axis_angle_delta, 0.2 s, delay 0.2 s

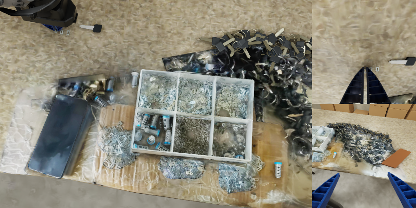R 242 -412 188, 75 31 -59, 40 -91 3, 102. L 471 376 17, 0 0 -100, 22 -97 0, 4. Camera 146 59 875, 27 5 -96, 34 -94 5

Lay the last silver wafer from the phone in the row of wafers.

left position: 0.0 -0.1 -0.3; rotation: -0.86 -0.51 -0.05 0.1; gripper: 1.7
